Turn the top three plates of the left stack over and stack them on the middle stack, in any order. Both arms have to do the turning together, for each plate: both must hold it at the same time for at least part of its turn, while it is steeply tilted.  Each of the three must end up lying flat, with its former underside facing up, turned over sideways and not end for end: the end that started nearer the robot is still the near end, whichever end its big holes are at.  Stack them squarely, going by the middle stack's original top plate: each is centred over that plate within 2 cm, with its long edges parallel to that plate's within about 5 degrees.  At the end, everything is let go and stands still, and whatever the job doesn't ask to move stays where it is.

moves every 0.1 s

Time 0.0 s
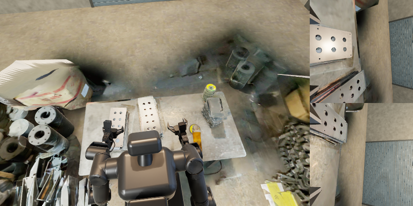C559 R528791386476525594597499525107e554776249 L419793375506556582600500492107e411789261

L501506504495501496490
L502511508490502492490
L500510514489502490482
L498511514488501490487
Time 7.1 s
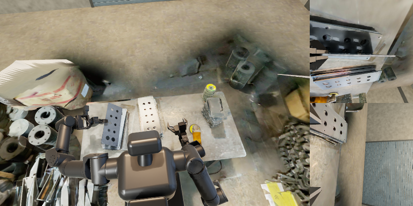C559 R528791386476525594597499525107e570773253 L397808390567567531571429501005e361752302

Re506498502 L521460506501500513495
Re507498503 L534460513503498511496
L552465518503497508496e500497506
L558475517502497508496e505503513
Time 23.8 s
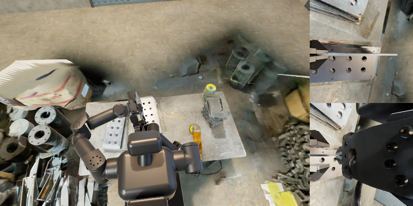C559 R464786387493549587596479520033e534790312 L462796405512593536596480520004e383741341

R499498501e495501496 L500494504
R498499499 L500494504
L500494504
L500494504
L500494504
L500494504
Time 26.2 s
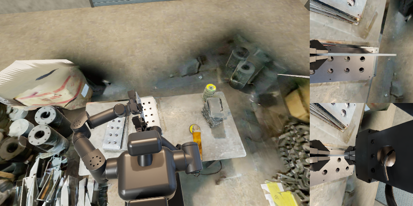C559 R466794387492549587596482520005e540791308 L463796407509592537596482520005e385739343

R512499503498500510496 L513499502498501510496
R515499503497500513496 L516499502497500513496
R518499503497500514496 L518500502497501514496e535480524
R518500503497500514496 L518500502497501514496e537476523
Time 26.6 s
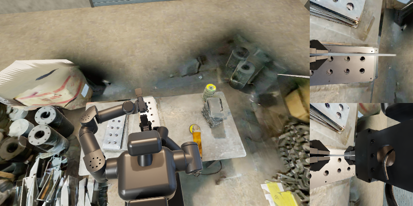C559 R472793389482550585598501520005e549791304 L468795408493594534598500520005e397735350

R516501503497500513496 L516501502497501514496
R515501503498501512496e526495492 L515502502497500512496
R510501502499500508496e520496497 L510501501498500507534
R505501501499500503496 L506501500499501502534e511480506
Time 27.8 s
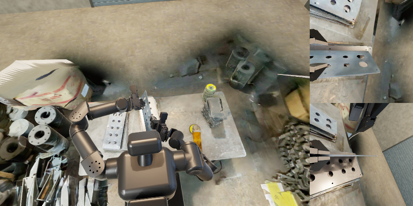C559 R485797392459544580587547518005e568786290 L461783408506592538597486519037e385720345

R521510505497501516496 L449519480498503491500
R520511504497501516496 L453528477497505490500
R519512504497501516496 L457538475496506490500
R518512504496501516496 L461544473496508489500
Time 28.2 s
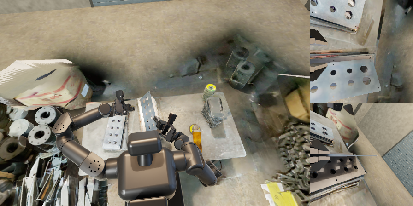C559 R492802393450537578572567515005e572784282 L445790401525589537595469510037e367724329

R518513505496500516496 L462546472495508489500
R517514505497501516496 L460546472495507490500
R516515505497501516496 L461546473495508489500e485516469
R515515505497501517496 L461546472495508489500e489516473
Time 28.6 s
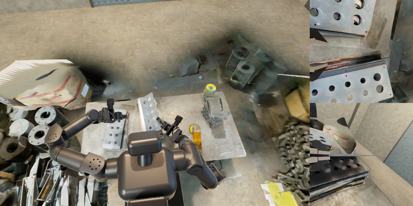C559 R498808394441528576553584511004e573783278 L431805393546584530588453497037e359728316

R514517505499501509514 L463546475495506490500
R512518504500501502513 L465546476495506492500
R508517504501501500523 L473544482495503496500
R505516504502501501515 L480540488496500500500
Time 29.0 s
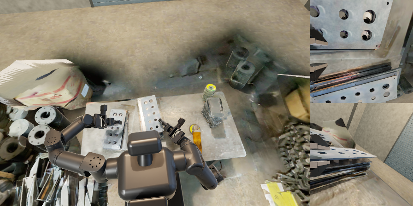C559 R502817395441526576550586509025e572783278 L420818389556579525582444492037e358732312

R502515504501500501512 L492526490497500500500
R501513504501500501505 L496515490497500500500
R501509505 L498509492497500501500
R501509504 L498509492497499501500
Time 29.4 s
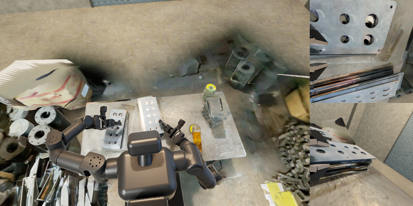C559 R502824395440525576549587509034e571784279 L419821388556579525582444492037e358733312

R515507504 L498509492497500501500
R528501505501500499500 L498508492
R524499514502499490495 L498508491497500501500
R511501519502499484495 L499508492
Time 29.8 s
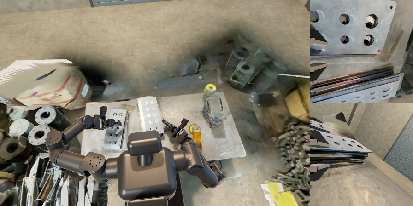C559 R510826398442530576556582510032e574782281 L419822388556579525583444492037e358733313

R501496524503498483491 L499508492
R498497524503498482494 L498508492
R497496524503498481491 L498508492
R496496524503498482494 L499508492
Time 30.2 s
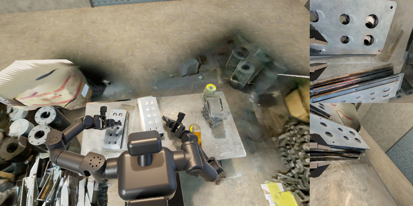C559 R510826407451543576576564513022e575783291 L419822388556579525583444492037e358733313

R496495525504497482491e495503526 L499508492
R496496525503497482494 L498508492
R497496523503499484492 L498508492
R497496522503499484495 L499508492
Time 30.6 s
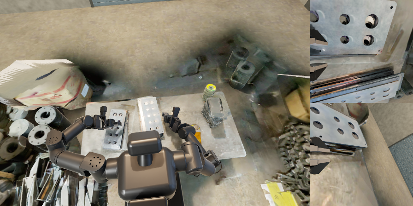C559 R509826416461552576589542517013e573784300 L419822388556579525583444492037e358733313

R497498513501499491500 L499508492
R498495506 L498508492
R500499501 L498508492
L499508492
L499508492
L498508492
L498508492
L499508492
L499508492
L498508492
L498508492
L499508492
L499508492
L498508492
L498508492
L499508492
L499508492
L499508492
L498508492
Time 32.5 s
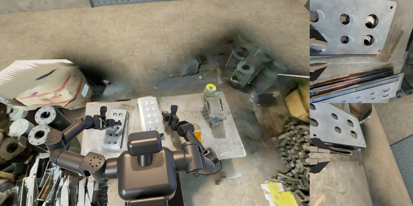C559 R509825418463553576591538518011e573784304 L418822388556579525583444492037e358733313

L498508492
L499506493
L499506493
L499506493
L499506494
L498506494
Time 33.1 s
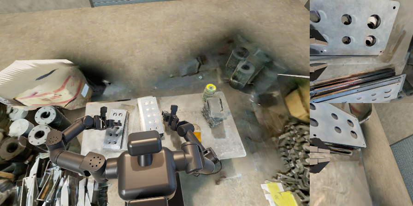C559 R509825418463553576591538518011e573784304 L419822387556579524583444493037e358733313

L499504496
L499504496
L499504496
L498508497
L497512498498500500500
L498510498
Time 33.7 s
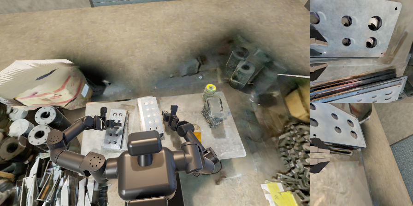C559 R509825418463553576591538518011e573784304 L418824388556580524583444493037e359734313

L499506497
L499504496
L499503496
L499502498
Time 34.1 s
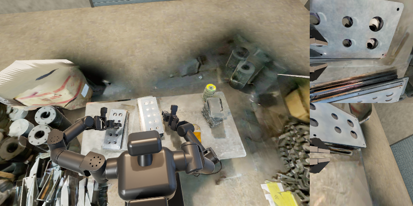C559 R509825418463553576591538518011e573784304 L418825387556580523583444494037e359734314

L499502498
L499502498
L500502498
L500502498
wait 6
R492501494 L500502500
R484501487 L500505500
R481502488 L500508500
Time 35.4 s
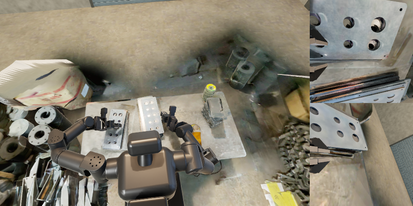C559 R505825416463553576591537518011e571784303 L418827387556580523583444494037e359734314

R485502494 L500511500
R486500498 L497508500
R481499498 L494504500
R480499498 L489505500
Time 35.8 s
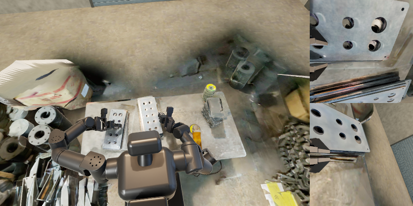C559 R500826415464554576591537517010e568786303 L418828387557579523582443493037e359735314

R482498498 L484505500
R488499498 L478505501
R489498498 L474505501
R501493504 L471505501
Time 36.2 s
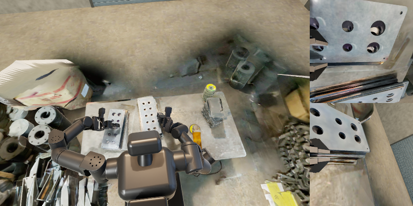C559 R498826415465554576592536517009e567786303 L413828388558578523581442493036e359735314

R513489510 L472505500
R517469499501500501509 L480496499
R518455485501501500509 L488488498
R513449475501500500515 L484485500501498497500
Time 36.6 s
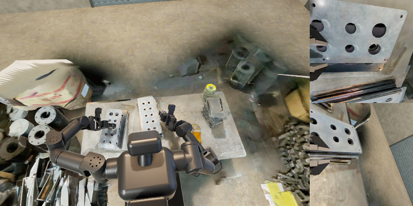C559 R504812412463554576591538517019e573783302 L406826387557579522582443494036e358733312

R514450474501500500511e516493481 L477485503503497492500
R512454475501500500513e512494483 L468492503504494489500
R512458478501501500508 L469496502504493486500
R507476488500500500505 L468501500504493486500
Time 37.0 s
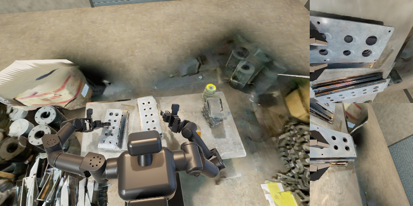C559 R508795403463553576591538517033e579781296 L396822388569566531570429496037e357733309

R503493497 L467502500504494486500
R502501500 L467502500503494486500
L468502500503493486500e506518503
L473511500503494488500e510524508
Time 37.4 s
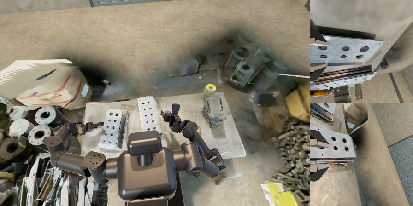C559 R508794402463553576591538518033e580780296 L384822389579547540553415497037e359739310

L477519500503494489500
L489527500501497495500
L497532498
L501519499
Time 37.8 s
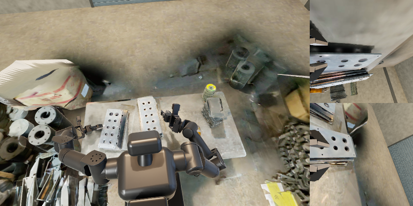C559 R509794402463553576591538517033e580780296 L380831389580541543547412497037e364748315

L500507499
L498499501
hold
hold
L508499501
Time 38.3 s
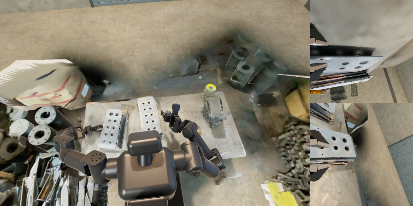C559 R509794402463553576591538517033e580780296 L380832388580542543547412498037e365749315

L517499501501501500500
L522497501
L521498499
L513494499501501499493
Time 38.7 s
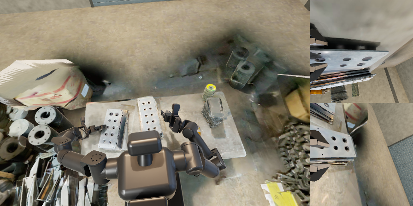C559 R509794402463553576591538517033e580780296 L388832388580541543547412497036e363747312

L507490499500501499493
L502483501500500500486
L502474503501499499489
L503468506502499498481
